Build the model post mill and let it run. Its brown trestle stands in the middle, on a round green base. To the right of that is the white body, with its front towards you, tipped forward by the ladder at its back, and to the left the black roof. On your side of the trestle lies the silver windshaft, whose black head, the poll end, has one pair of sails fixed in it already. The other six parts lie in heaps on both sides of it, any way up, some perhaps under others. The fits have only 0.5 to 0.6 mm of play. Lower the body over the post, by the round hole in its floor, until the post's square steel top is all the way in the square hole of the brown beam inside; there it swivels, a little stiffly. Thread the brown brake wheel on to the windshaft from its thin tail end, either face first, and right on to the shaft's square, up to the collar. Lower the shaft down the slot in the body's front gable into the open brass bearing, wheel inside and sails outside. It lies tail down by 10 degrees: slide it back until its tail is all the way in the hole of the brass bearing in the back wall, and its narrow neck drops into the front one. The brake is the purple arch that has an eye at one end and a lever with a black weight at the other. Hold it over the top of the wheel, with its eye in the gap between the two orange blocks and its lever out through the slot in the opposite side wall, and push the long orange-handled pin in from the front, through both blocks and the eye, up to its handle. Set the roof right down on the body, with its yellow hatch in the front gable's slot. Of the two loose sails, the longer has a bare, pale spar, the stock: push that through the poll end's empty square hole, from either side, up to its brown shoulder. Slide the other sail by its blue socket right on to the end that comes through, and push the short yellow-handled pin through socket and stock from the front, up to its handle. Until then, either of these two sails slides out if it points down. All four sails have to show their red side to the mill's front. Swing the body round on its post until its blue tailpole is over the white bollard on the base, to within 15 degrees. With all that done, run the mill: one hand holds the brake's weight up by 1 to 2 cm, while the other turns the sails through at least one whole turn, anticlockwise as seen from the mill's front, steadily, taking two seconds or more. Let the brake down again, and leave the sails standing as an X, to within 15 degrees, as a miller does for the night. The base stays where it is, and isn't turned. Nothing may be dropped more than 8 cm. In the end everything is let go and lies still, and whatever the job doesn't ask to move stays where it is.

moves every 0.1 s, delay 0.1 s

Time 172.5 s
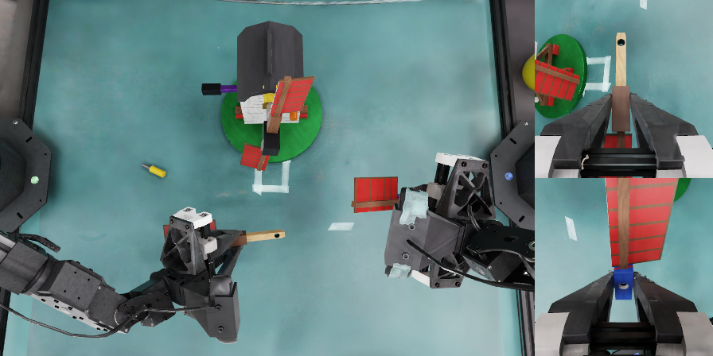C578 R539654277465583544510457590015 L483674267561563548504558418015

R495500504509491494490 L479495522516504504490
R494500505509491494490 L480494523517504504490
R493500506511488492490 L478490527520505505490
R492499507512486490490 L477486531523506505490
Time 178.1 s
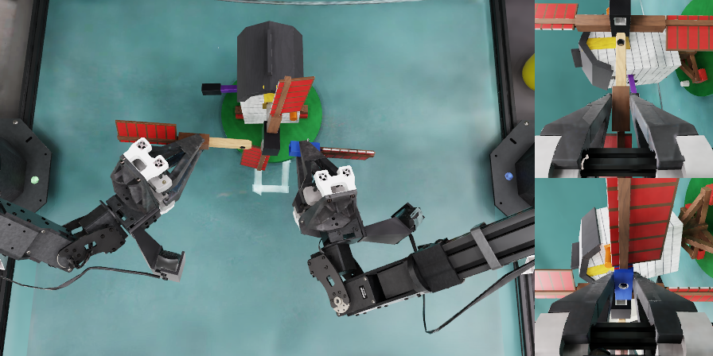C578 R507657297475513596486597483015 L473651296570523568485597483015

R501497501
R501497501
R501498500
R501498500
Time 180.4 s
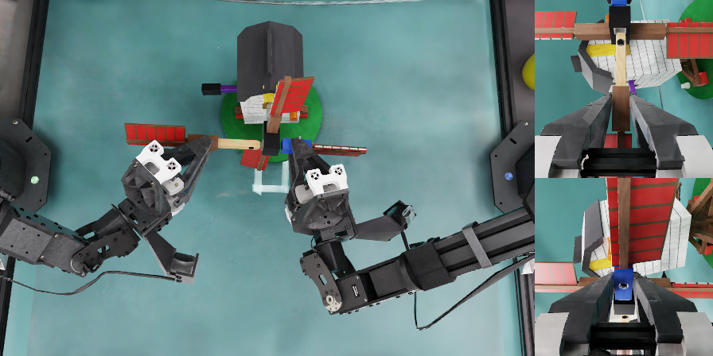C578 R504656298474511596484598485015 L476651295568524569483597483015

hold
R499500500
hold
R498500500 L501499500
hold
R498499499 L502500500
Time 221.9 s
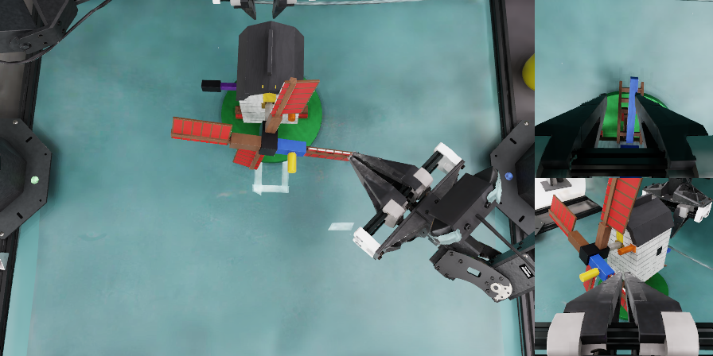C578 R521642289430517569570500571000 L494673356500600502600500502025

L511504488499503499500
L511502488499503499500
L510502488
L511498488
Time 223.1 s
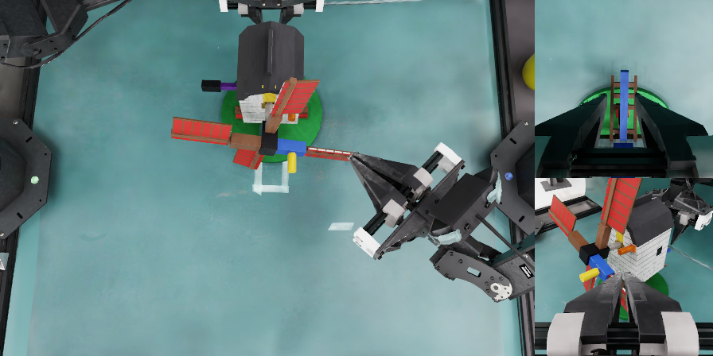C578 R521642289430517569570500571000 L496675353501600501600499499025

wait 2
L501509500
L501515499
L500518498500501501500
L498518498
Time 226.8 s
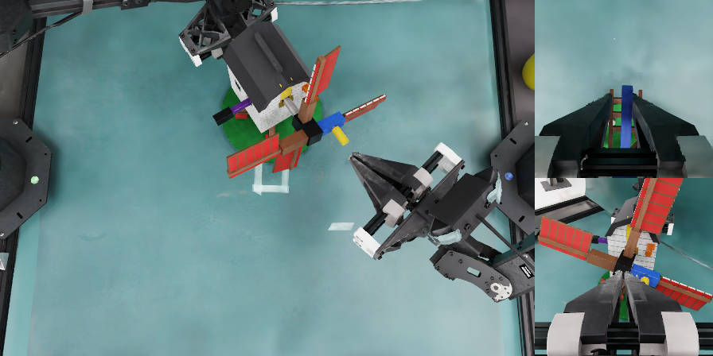C578 R521642289430517569570500571000 L479686345499600501582500558016

L490494498500488499500
L491495499500489499500
L492495498500490499500
L492495497500491499500
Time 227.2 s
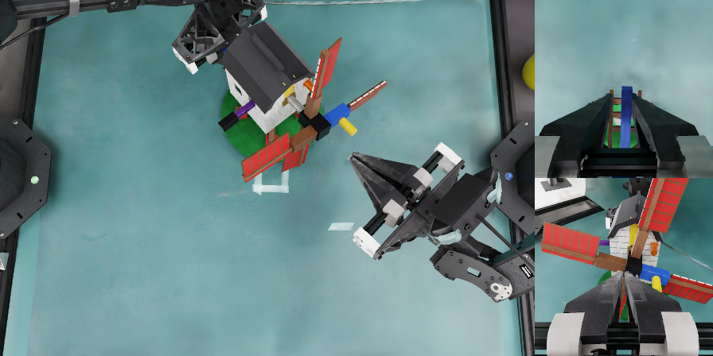C578 R521642289430517569570500571000 L476686343499600501574500567016

L491496497500491500500
L494496499500494500500
L496496500500496499500
L498495502
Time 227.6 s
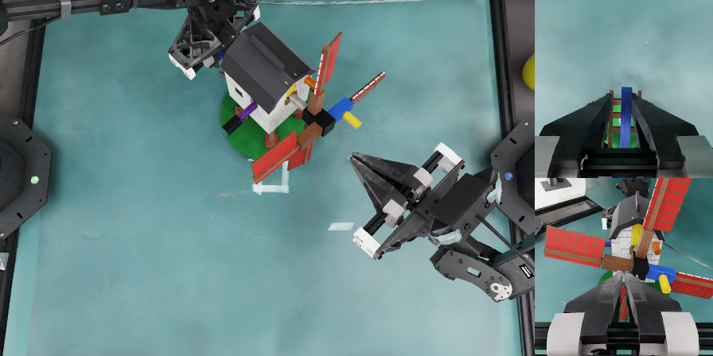C578 R521642289430517569570500571000 L474686342499600500570500571016

L498496502
L498495502
L498495502
L498496502
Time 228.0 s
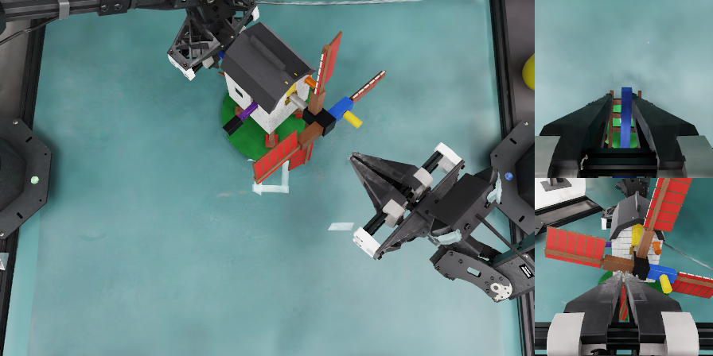C578 R521642289430517569570500571000 L474686342500600500570500572016

L498497502
L499500502
hold
hold
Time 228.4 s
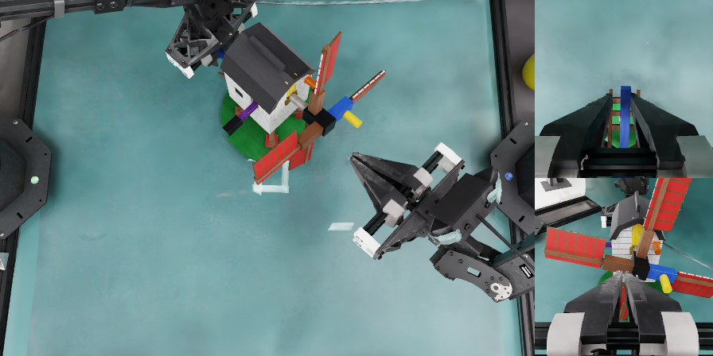C578 R521642289430517569570500571000 L474684342500600501569499573016

R489504510 L499493502
R478506519500501501500 L500485501
R480506518 L501486501
R489503510 L508475504503499497506
R496501502 L512465505504499494506
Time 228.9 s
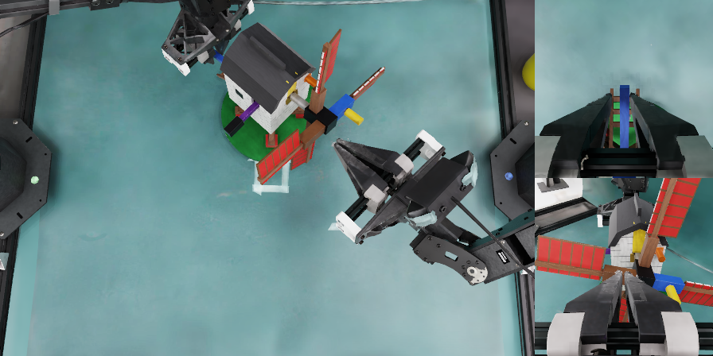C578 R516644294431517570571500570000 L473681343499600500568501574018

R498500500 L512469504504500494500
R498500499 L516469506506499491500
L521466509507498489500
L523465509508498488500
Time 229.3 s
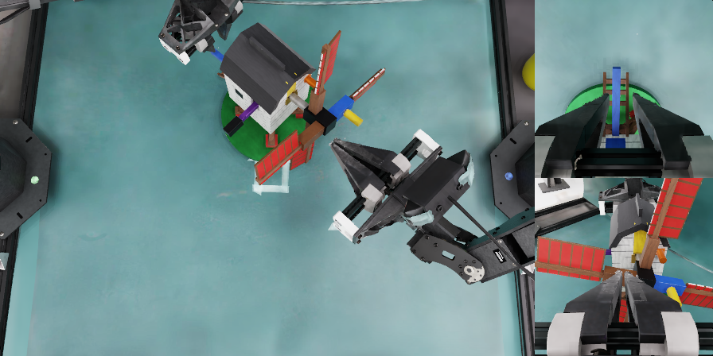C578 R516644294430517570571500571000 L476670345507600505565491576021

L523463509508498486500
L523461508509499485500
L521462508509499486500
L521461508509499485500
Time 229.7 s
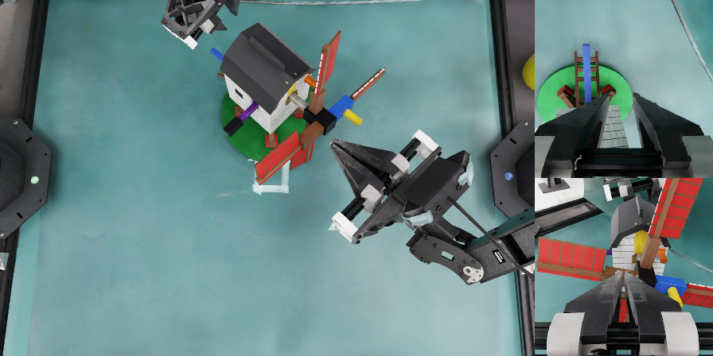C578 R516644294430517570571500571000 L481659348521597515559475577021

L521459508509499485500
L520461506508499486500
L520459506509500485500
L520457506510501484500
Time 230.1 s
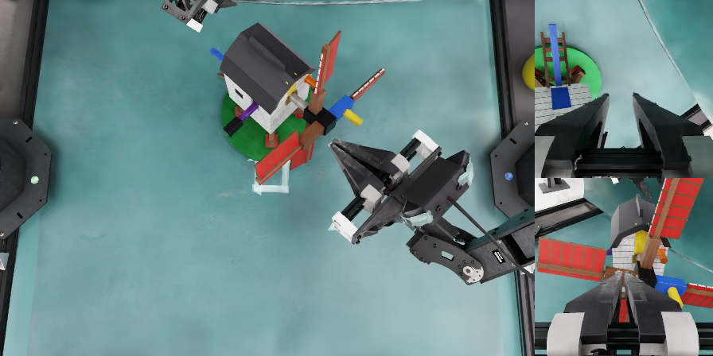C578 R515644294430517570571500571000 L485647351535591524551460576021

L518461504509501486500
L519460504510502485500
L520457504512503484500
L517464502510503487500
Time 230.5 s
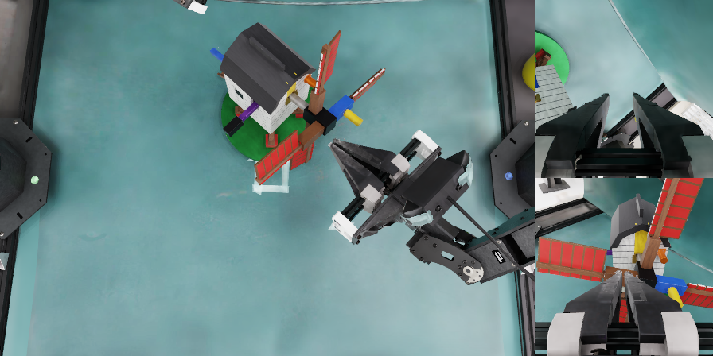C578 R515644294430517570571500571000 L490635354550580533543444571021

L516464500511504486505
L517460500513505485505
L516459498516506483500
L514464496517508484500
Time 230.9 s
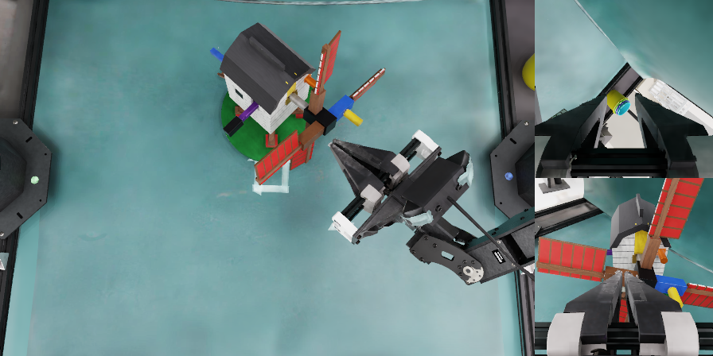C578 R515644294430517570571500571000 L493621356564565542532428562025

L512469494518509485500
L511472492518509486500
L509477489518509487500
L507481487519509487500
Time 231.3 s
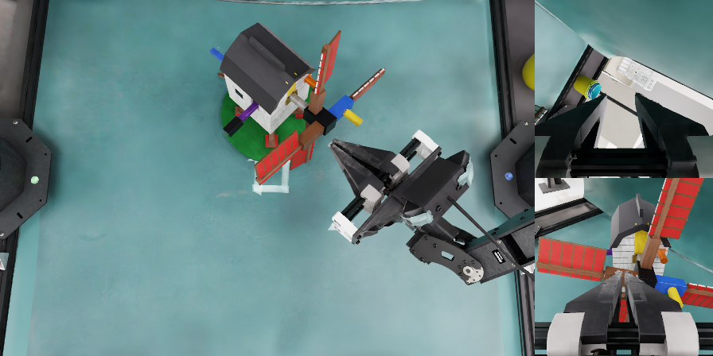C578 R515644294430517570571500571000 L495611355577543547522413544025

L505485484519510488500
L505488481520511488500
L503492479518510488500
L502496476517510488500
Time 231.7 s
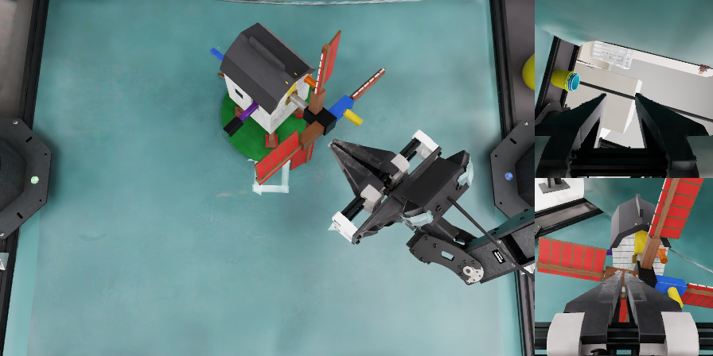C578 R515644294430517570571500571000 L494607351585524547514404524025

L500499472519512489500
L499502469521513490500
L498506467519514490500
L497509464518514489500
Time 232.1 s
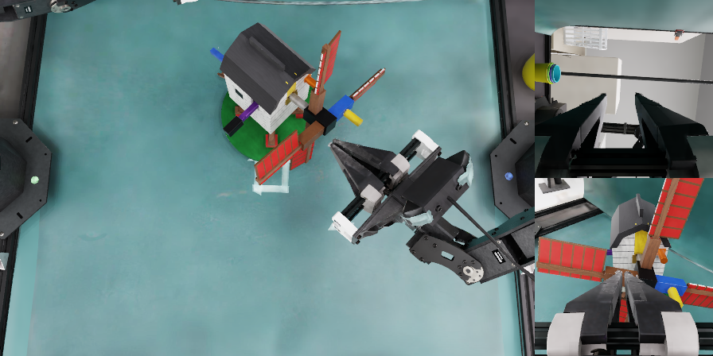C578 R515644294430517570571500571000 L492607343593500538500400501025

L496516463516514490500
L496523463515514492500
L499521470511511495500
L499528472508510497500
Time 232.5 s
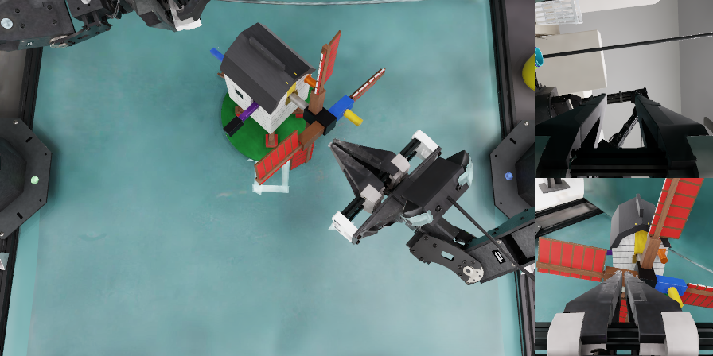C578 R515644294430517570571500571000 L488611332596484523487402485025

L498535471507511498500
L497539469506512498500
L499529478504508499500
L497529478502508499500
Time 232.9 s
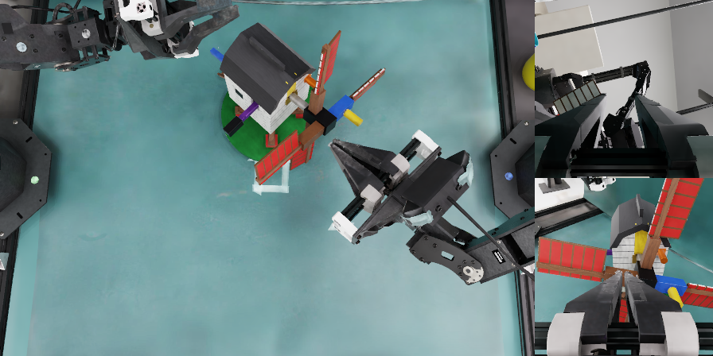C578 R515644294430517570571500571000 L486620324597480512482404480025

L494533475502509498500
L493537471502511498500
L496528477501508499500
L495526475499509498500
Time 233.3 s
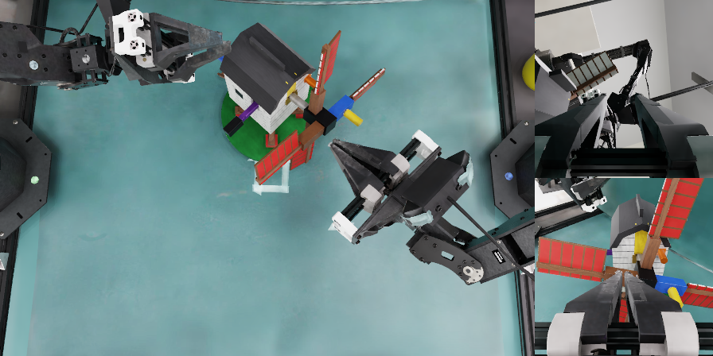C578 R515644294430517570571500571000 L483628318597477503478404481025

L494530469497512497500
L493531466496513497500
L495529463495513497500
L496528460494514498500
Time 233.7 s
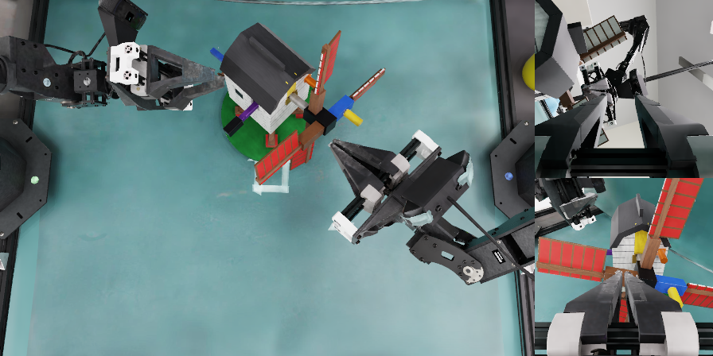C578 R516644294430517570571500571000 L480636309596472492471405489025

L497527459494514499500
L495531463494513502500
L493535466493511504500
L492535469493509505500
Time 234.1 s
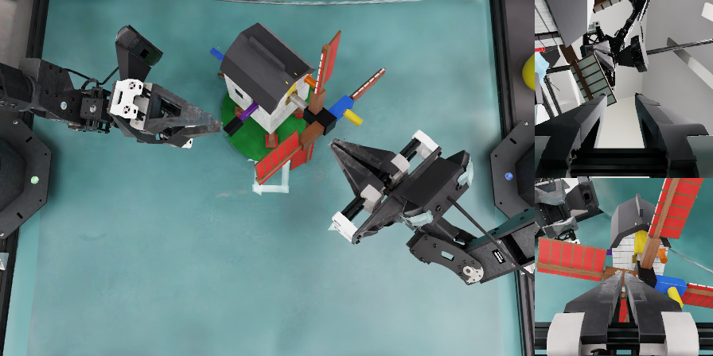C578 R516644294430517570571500571000 L479644297594471480471404501025

L491535486494502508500
L490535502495496510500
L492528508497494508500
L495521513496493507500
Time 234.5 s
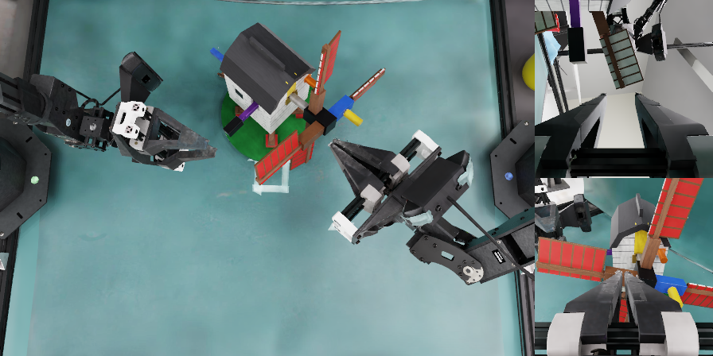C578 R516644294430517570571500571000 L476653294595477481478403508025

L496518515496493506500
L497517516496493506500
L497516514497494506500
L497513508498496504500
